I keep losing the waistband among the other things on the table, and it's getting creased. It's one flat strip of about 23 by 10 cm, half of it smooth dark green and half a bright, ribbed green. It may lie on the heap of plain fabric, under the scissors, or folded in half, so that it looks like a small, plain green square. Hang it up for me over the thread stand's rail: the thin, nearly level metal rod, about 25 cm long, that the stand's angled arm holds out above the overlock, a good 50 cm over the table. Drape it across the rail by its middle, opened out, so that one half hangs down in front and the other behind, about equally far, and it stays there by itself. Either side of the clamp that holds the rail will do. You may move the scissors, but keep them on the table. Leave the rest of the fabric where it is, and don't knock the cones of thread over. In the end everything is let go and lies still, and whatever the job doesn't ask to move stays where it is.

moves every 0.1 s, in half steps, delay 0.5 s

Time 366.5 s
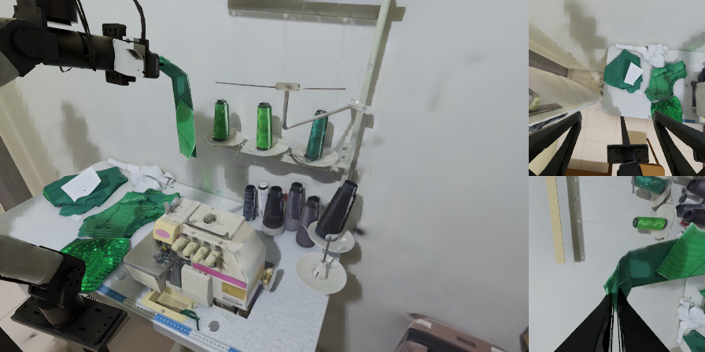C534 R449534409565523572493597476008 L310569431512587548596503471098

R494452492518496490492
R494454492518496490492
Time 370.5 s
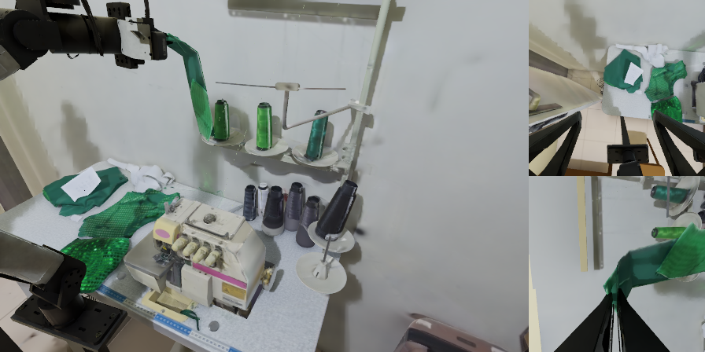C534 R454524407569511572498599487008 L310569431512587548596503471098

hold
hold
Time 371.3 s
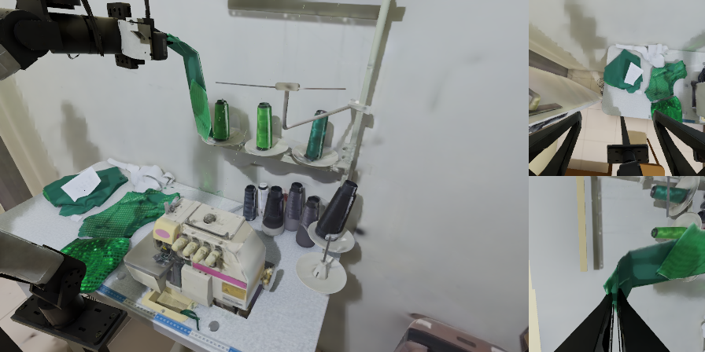C534 R454524408569511572498599486008 L310569431512587548596503471098

hold
hold
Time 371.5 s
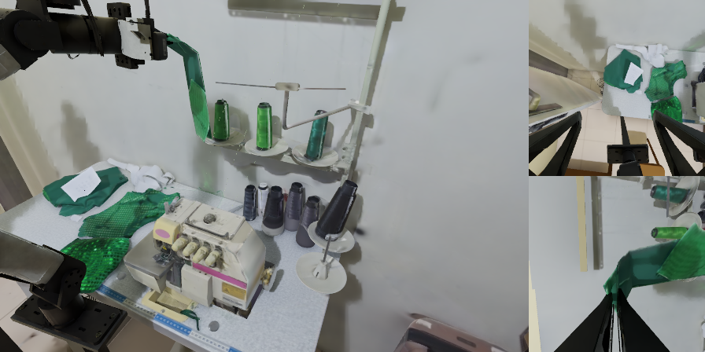C534 R454524408569511572498599486008 L310569431512587548596503471098

hold
R506496502502486498492
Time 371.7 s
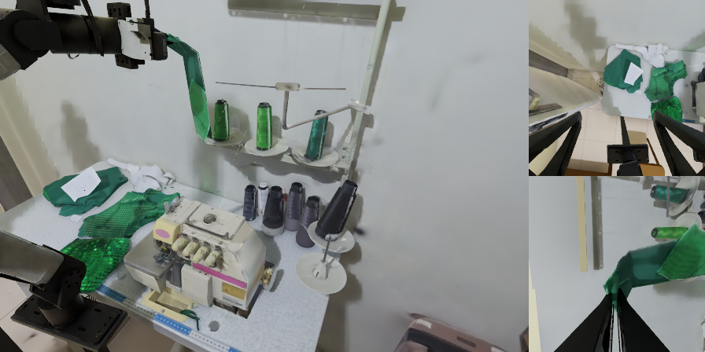C534 R454524408569511572498599486008 L310569431512587548596503471098

R512494506504474498492
R520490512508450496492
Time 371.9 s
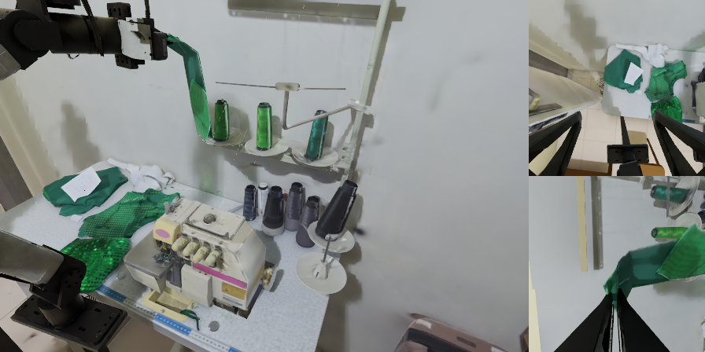C534 R454524408569511572498599486008 L310569431512587548596503471098

R514484524510430492492
R514478534512418490492
R507474544514412490492
R518464528512428492492
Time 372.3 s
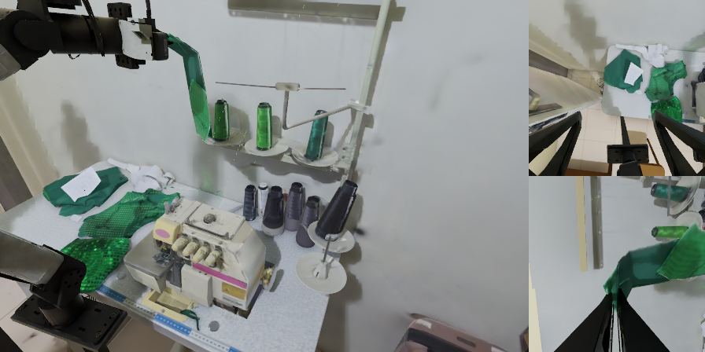C534 R455524407567511573498599487008 L310569431512587548596503471098

R526444504514448492492
R532428478516468492492
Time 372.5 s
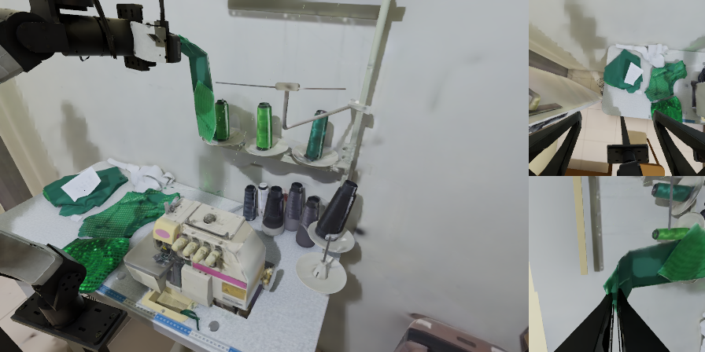C534 R460524406563511577498599488008 L310569431512587548596503471098

R539430465514478494492
R551448451512484498492
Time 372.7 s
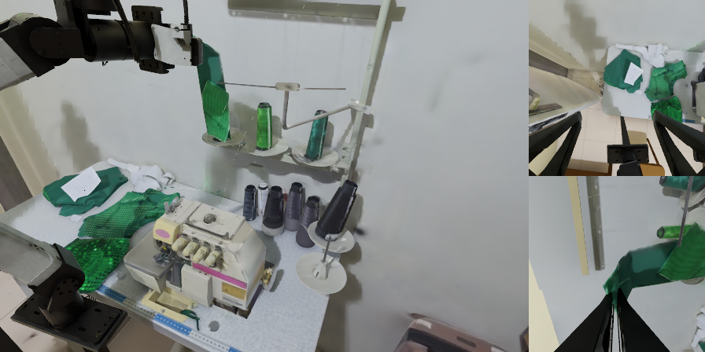C534 R466525406551510585498599490008 L310569431512587548596503471098

R561464443508488504492
R553476431506490504492
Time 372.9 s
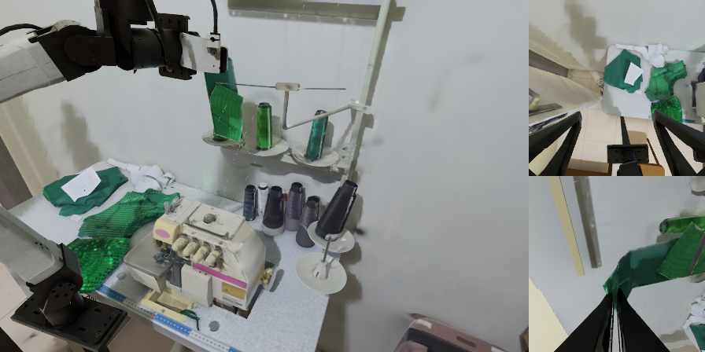C534 R470527408540511591496599490008 L310569431512587548596503471098

R539478425506488502492
R499486420504486500492
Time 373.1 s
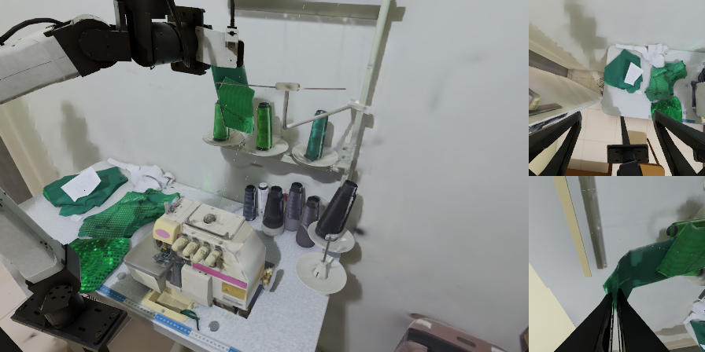C534 R477522406534507594496600494008 L310569431512587548596503471098

R469490420502484498492
R449508425502482494492
